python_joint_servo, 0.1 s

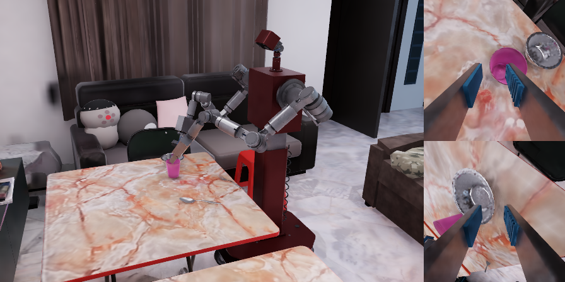R joints 133 -83 56 99 30 -102 -81, 434 -240 78, 37 26 -89, -73 -51 -45, 32. L joints -136 -100 149 -70 -28 67 -25, 538 -7 113, 37 -46 -81, -64 -76 14, 32. Camera 958 1674 834, -32 -88 -34, -94 35 0
right.servo_j([2.314, -1.447, 0.985, 1.728, 0.532, -1.777, -1.421])
right.gripper.move(0.032)
left.servo_j([-2.370, -1.751, 2.605, -1.227, -0.491, 1.169, -0.429])
left.gripper.move(0.032)

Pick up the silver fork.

right.servo_j([2.313, -1.445, 0.992, 1.740, 0.534, -1.785, -1.417])
left.servo_j([-2.368, -1.754, 2.591, -1.238, -0.482, 1.197, -0.432])
left.gripper.move(0.031)
